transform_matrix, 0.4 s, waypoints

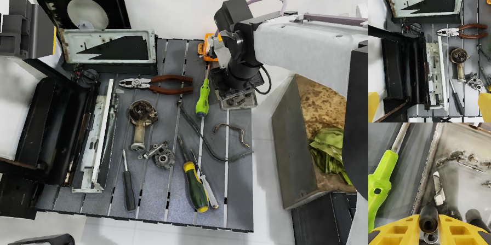R 407 -44 30, 24 11 -97, 42 -91 0, 15. L 273 270 310, 46 -2 -89, -1 -100 2, 94. Camera 48 3 555, 45 9 -89, 10 -99 -5
right matrix: 0.876 0.421 0.236 0.407 0.405 -0.907 0.113 -0.044 0.262 -0.003 -0.965 0.030; gripper: 0.015
left matrix: 0.888 -0.008 0.460 0.273 0.000 -1.000 -0.018 0.270 0.460 0.016 -0.888 0.310; gripper: 0.094

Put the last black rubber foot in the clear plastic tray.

right matrix: 0.871 0.423 0.250 0.407 0.406 -0.906 0.117 -0.044 0.276 0.000 -0.961 0.032; gripper: 0.025
left matrix: 0.888 -0.009 0.460 0.273 -0.001 -1.000 -0.018 0.270 0.460 0.016 -0.888 0.310
